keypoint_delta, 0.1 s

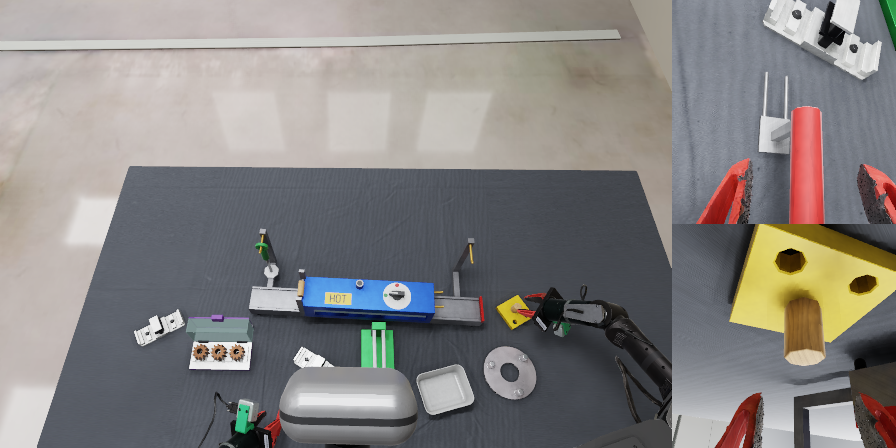R 485 1183 387, -44 82 37, -63 1 -77, 42. L -187 1165 101, 45 69 57, 89 -38 -25, 45. Camera 1261, -2 88 48, 100 2 0

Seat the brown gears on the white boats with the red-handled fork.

R500500500503500504497500497 L502504493506498497498502499
